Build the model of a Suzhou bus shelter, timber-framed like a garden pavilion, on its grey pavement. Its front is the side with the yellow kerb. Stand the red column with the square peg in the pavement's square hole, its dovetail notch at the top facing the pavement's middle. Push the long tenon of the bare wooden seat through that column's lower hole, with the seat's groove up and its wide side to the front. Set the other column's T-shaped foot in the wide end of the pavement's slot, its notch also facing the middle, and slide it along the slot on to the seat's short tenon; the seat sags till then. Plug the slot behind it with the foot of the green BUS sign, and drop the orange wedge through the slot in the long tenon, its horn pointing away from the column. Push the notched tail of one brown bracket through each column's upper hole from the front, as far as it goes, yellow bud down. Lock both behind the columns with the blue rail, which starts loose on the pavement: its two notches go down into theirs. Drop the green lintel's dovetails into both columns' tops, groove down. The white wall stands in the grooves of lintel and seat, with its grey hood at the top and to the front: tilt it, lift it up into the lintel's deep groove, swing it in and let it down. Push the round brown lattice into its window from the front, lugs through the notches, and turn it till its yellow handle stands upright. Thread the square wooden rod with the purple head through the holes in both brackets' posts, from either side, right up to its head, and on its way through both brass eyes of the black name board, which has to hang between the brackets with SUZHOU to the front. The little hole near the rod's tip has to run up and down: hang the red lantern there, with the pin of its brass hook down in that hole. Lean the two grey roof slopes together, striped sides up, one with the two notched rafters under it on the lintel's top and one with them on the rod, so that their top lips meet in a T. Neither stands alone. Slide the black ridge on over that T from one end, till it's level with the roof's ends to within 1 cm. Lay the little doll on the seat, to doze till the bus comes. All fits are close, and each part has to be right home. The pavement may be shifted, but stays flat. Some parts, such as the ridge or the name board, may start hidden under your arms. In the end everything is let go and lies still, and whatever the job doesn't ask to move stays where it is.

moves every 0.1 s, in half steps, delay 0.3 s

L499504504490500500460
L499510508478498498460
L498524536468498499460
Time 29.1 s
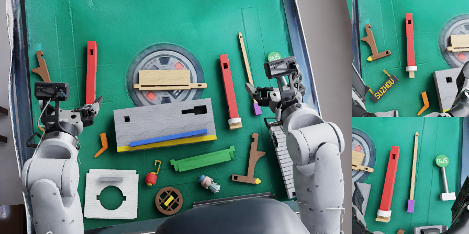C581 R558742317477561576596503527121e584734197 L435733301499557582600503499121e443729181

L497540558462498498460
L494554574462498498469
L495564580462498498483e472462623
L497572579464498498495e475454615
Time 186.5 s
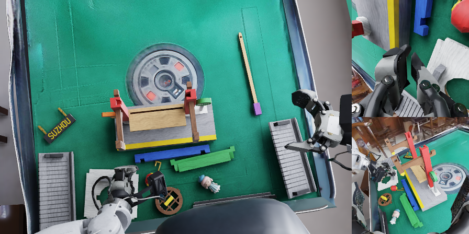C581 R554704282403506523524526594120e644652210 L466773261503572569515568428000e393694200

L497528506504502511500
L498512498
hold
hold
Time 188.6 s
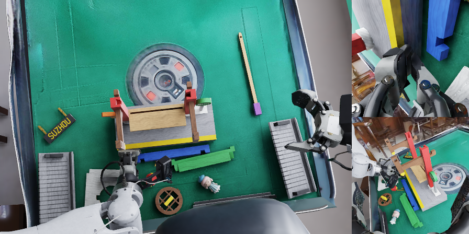C581 R554704282403506523524526594120e644652210 L465781271496568574505574433000e400702205

L494496509
L494496509
L495496507
L495496507
L495496507
L495496507
L495496507
L495496507
L495494507
L495490507
L494490509
L494490511
L494492511
L494490513504502501500
L494492511
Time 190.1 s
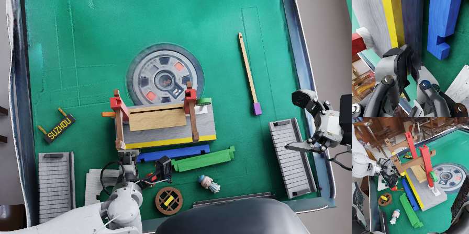C581 R554704282403506523524526594120e644652210 L464780271496568573504573432000e400702205

L494492511
L496494510
L497494508
L497494508
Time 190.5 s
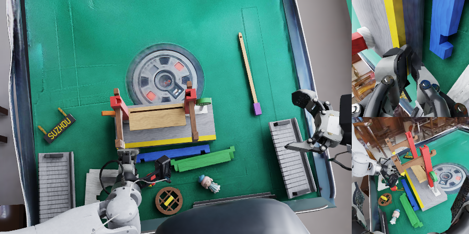C581 R554704282403506523524526594120e644652210 L464780271496567574504574433000e399702205

L497494508
L497494508
L497494508
L497496506
L497496506
L499498504
L499498504
hold
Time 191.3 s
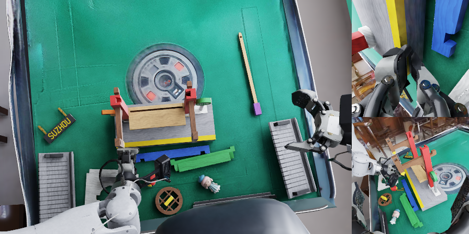C581 R554704282403506523524526594120e644652210 L464779272496567574503574433000e399701205

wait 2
L497498508500502500500
L496498513500504500500
L495498517500506500500
L493498517500508500500
L493500517500508500500
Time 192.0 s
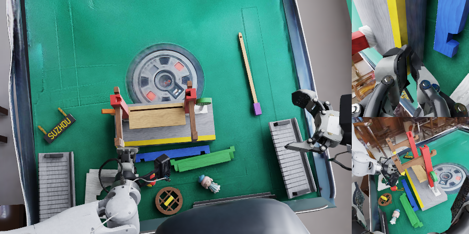C581 R554704282403506523524526594120e644652210 L463779274498567574502574433000e398700206

L493500517500506500500
L493500517500506500500
L493500517500506500500
L493500517500506500500
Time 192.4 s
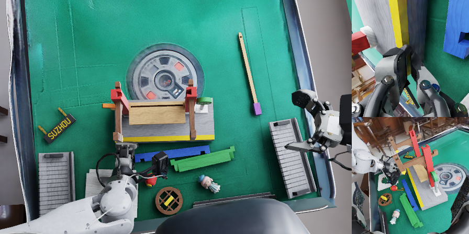C581 R554704282403506523524526594120e644652210 L463779276502567574499574433000e397698206

L493500517500506500500
L493500517500506500500
L493502517500508500500
L493502517500508500500
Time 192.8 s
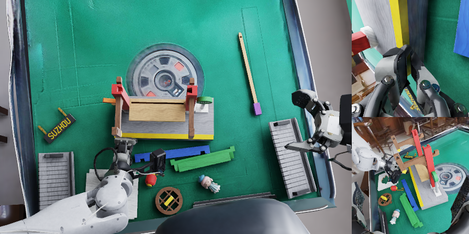C581 R554704282403506523524526594120e644652210 L462779280505567574496574433000e396697206

L493500517500506500500
L493500517500506502500
L495500517500506502500
L495500517500506500500
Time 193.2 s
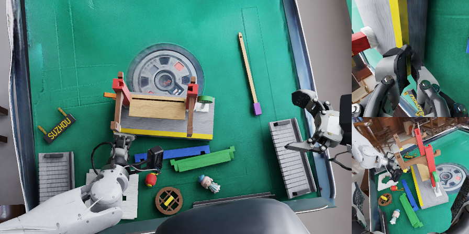C581 R554704282403506523524526594120e644652210 L462779283510567574493574434000e395695207

L495500515500506500500
L495502515500506500500
L497502516500506500500
L496492501
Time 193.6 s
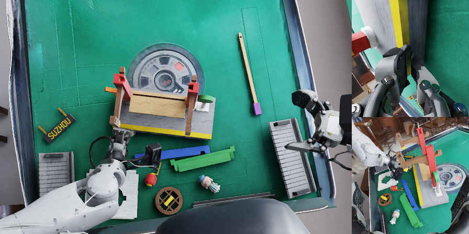C581 R554704282403506523524526594120e644652210 L461779286513567573488574434000e395693208

L494484487
L496480475
L499484467
L502496474
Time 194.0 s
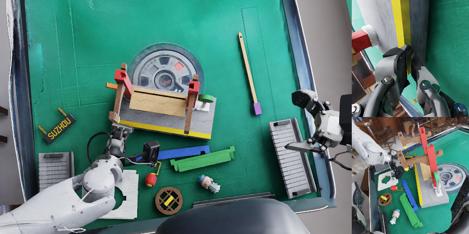C581 R554704282403506523524526594120e644652210 L460776287514566574487575435000e393692207

L503506482
L504510487
L504510487
L504510487
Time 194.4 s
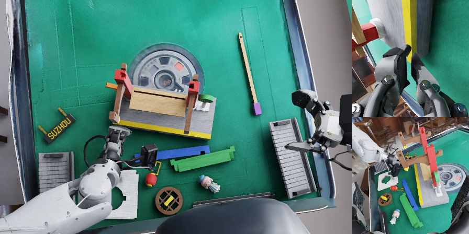C581 R554704282403506523524526594120e644652210 L459773286514565574487576436000e392690206

L504510487
L504510487
L504508488
L503504492
L501502496
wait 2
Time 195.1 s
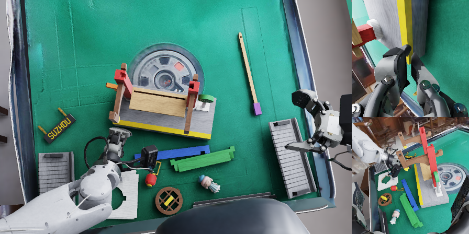C581 R554704282403506523524526594120e644652210 L460774284515566573487575435000e392690205

hold
L500496490488498496500
L501490480477496494500
L511474482469492491540
L518470477463490490540
L531470471458490487537
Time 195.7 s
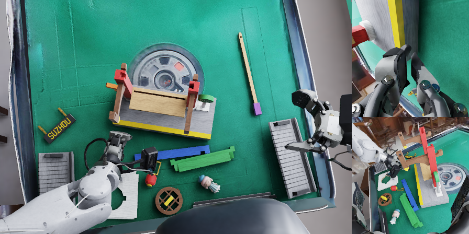C581 R554704282403506523524526594120e644652210 L460775280515573566489568427000e391689206

L538472466454488486517
L547478471454490486506
L549486474456490487500
L535498485461490490500
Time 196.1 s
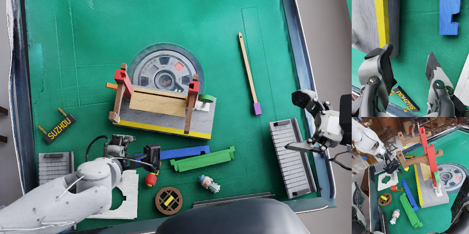C581 R554704282403506523524526594120e644652210 L465772271518591539501539408045e392687209

L526506492465490490500
L514510502471492493500e524520524
L509512508477494494500e521520520
L505508507488494496500
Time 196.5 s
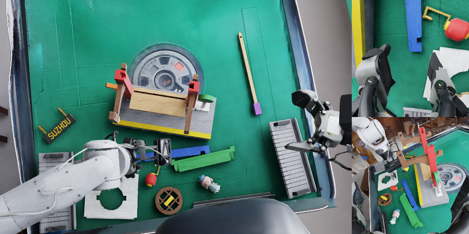C581 R554704282403506523524526594120e644652210 L473771264525596510510507401046e396689215

L499504504
hold
hold
L499500504
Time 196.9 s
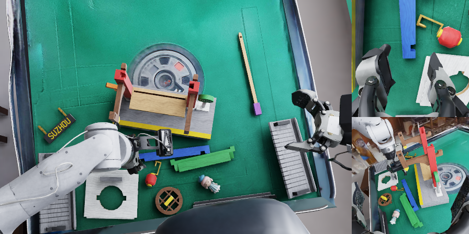C581 R554704282403506523524526594120e644652210 L474773265527596500512497401046e398691218

L499500504
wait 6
L506520501
L510538502
L511536496
L509528495
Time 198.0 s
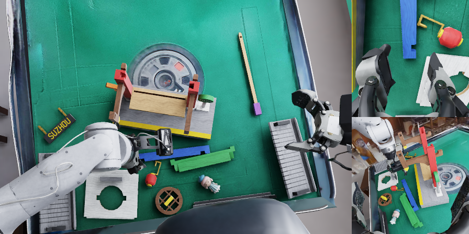C581 R554704282403506523524526594120e644652210 L475774266527596501513498401046e399692218

L509526497
L507524497
L505516497
L505514497
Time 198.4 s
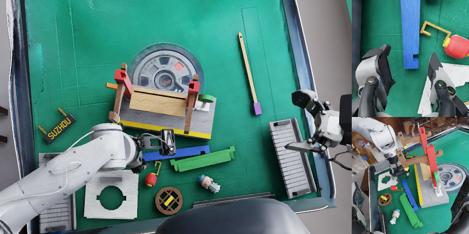C581 R554704282403506523524526594120e644652210 L476780266527596501513498401046e401695219

L505514497
L505516497
L505516497
L505516497
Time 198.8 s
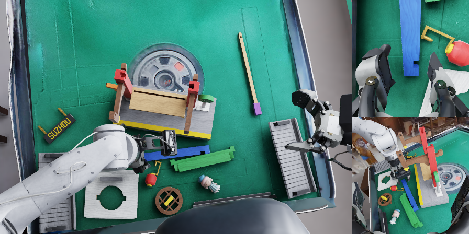C581 R554704282403506523524526594120e644652210 L477783266527596501513498401046e403696220

L503510496500500500460
L502504498500500500460
L502500498500502500468
L502500498500502500478
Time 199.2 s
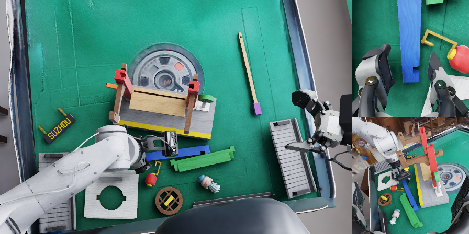C581 R554704282403506523524526594120e644652210 L478786266527596501513498401028e404697220

L500500498500500500478
L500500498500500500478
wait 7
R505484505501508496460 L500476500
R511468510501516494460 L500450500
R498464514495522491460 L495424503
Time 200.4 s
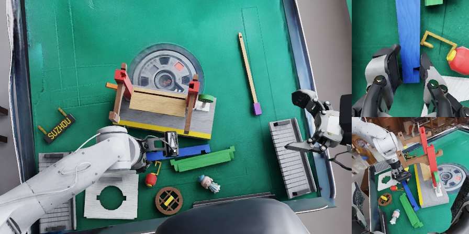C581 R554704282403506523524526594120e644650210 L478786266527596501513498401023e403697220

R483468517489526490460 L490412500
R460472520480522489460 L479398494
R446478524469518489469 L473386490
R432486521463506492485 L471380493505500505490
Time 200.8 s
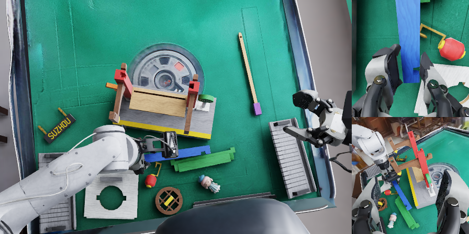C581 R554698287408511539540528587064e642642208 L477774264526596500513497401023e399692219

R426494520459498493495 L472380495507498509490
R425496522459490493500 L478376500510500514490
R429498523460482496500 L479376505512502516490
R427500527458474497500 L488378512514506516490
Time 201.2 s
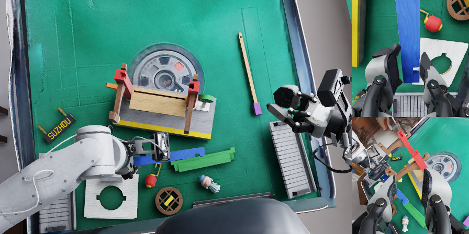C581 R541697292413533538550549572034e640640213 L470748260521598501514498401023e393681217

R419512527449468492500e406412653 L493380519516508517490
R403528523448456483500e366400677 L505384531520516513490e508382540
R398536518455448478500 L505388541524524514490e513380533
R417540513465456480500 L514404551525532506490
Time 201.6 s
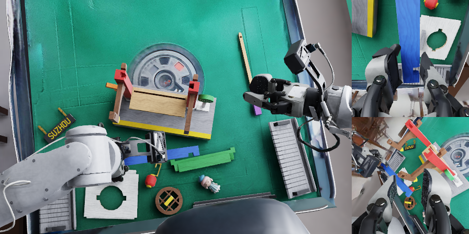C581 R527695297410543510540568561034e630640233 L468725261511599508509507401023e392667221

R427536510474464484500 L523416560529538499490
R441534501482476489500 L531438572530542489490
R450530498491484494500 L537452581531548483490e494490489
R472518495496492497500 L532478578526542480490e492512489
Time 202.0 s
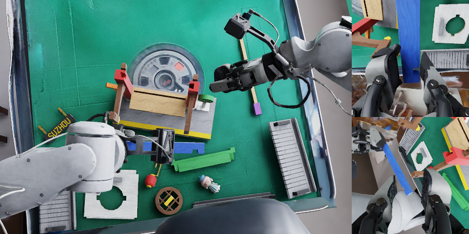C581 R513701298418551475532578554034e611632254 L470709269510597521488522403023e393654224

R490506498 L528490578524538478490
L527506573520534477490
L525516569518528479490
L526526565513520484490
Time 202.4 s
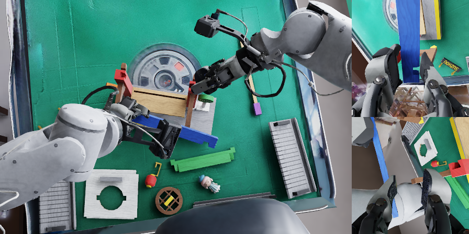C581 R507704297421552468530579553034e601635262 L479702288536587535460548422023e393657224

L520530564510516489490
L518528550503510492490e516504525
L512524538e515488523
L504510523
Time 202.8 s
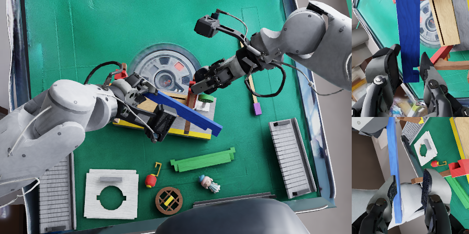C581 R507704297421552468530579553034e601635262 L483706300549579536455559433023e394662225

L503502509
L501496504
L502496502
L502496502
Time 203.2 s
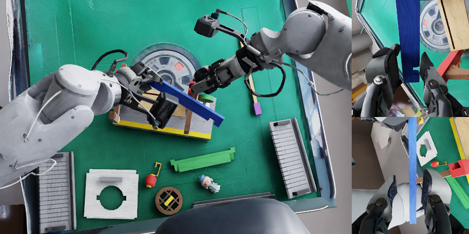C581 R507704297421552468530579553034e601635262 L485710304550579535455559433023e396663228

L502496502
L502496502
L502496502
L502496502
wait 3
R483514493
R472524487
R475524482
R480518487
R480516489
R480516489
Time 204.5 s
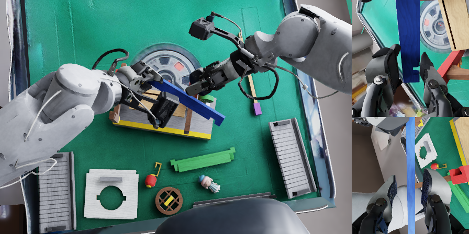C581 R503707296421552468530579553034e599636263 L485709304550579536455559433023e396662228

R487512490
R489508492
R489508492
R487510490
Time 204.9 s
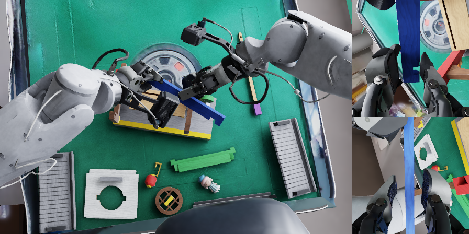C581 R500710295421552468530579553034e597636264 L485709305550579536455559434023e396662228

R487510492
R487508492
R493506495500498500467
R499504496500498500467
